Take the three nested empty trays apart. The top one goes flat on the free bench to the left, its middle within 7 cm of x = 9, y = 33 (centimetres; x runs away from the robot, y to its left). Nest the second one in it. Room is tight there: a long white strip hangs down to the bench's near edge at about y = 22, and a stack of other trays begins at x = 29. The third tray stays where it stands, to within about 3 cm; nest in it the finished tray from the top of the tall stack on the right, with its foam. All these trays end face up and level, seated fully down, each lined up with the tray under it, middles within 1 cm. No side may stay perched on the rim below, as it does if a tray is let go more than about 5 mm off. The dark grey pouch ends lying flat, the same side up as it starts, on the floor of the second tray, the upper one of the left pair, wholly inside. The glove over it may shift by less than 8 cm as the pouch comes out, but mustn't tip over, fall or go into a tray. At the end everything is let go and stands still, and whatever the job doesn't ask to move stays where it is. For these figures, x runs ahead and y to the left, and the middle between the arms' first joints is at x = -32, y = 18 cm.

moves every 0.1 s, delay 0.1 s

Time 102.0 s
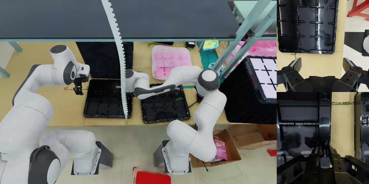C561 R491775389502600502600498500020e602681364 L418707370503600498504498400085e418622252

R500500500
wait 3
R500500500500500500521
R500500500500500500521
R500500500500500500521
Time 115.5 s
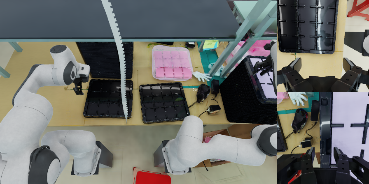C561 R686686385498600500600502496040e646663285 L418707370503600498504498400085e418622252

R506516501
R506511501
R506506501500500497460
R506503501500500497460
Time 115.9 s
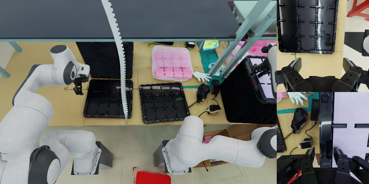C561 R686689385498600500600502496040e646666284 L418707370503600498504498400085e418622252

R506502501500500497460
R506502501500500498475
R504502502500500498481
R504502502500500498481
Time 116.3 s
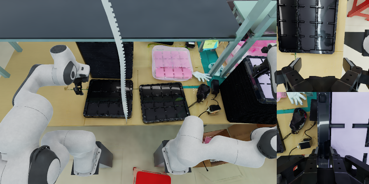C561 R687689385499600500600501496019e647666284 L418707370503600498504498400085e418622252

R504502501500500499481
R504502501
R504502501
R504502501
R504502501
R503497500
R503491498
R503482498
R503474498
R503468499
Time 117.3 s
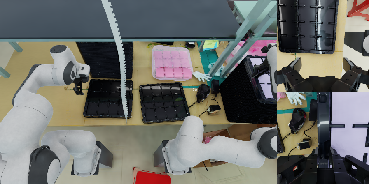C561 R687688386500600501600500496019e646665284 L418707370503600498504498400085e418622252

R503465499
R502471498
R501477498496499500490
R500483498496498500490
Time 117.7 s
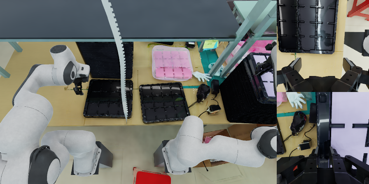C561 R688683386500600504600500495019e646665284 L418707370503600498504498400085e418622252

R499485497496498500490
R500487496496498500490
R500487496496498500490
R501487497497499500490
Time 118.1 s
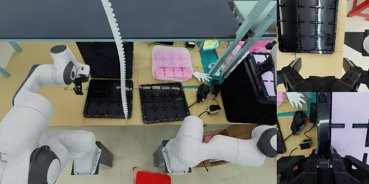C561 R687682386500600502600500495019e646663285 L418707370503600498504498400085e418622252

R500489498
R500494499
hold
R498503499
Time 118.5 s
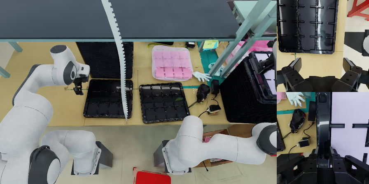C561 R688678385502600500600498496019e645660287 L418707370503600498504498400085e418622252

R498505500
R498504500
R498503500
hold
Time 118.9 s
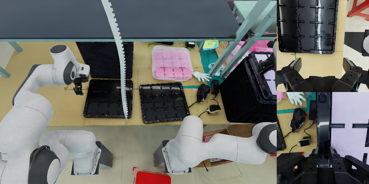C561 R688679385501600499600499496019e644660288 L418707370503600498504498400085e418622252

hold
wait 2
R490501500
R481501501
R467500501
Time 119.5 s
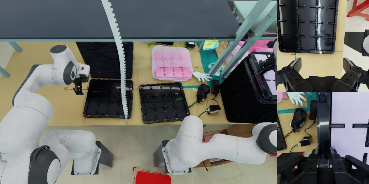C561 R687679385500600499600500496019e644660287 L418707370503600498504498400085e418622252

R456501501
R453501500
R450503499
R450504499
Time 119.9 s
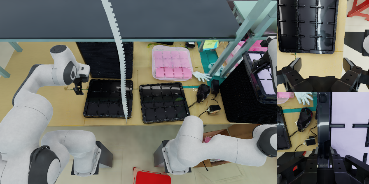C561 R676678385500600499600500498019e644659284 L418707370503600498504498400085e418622252

R450504499
R449504499
R449504499502502501490
R449504500503502501490
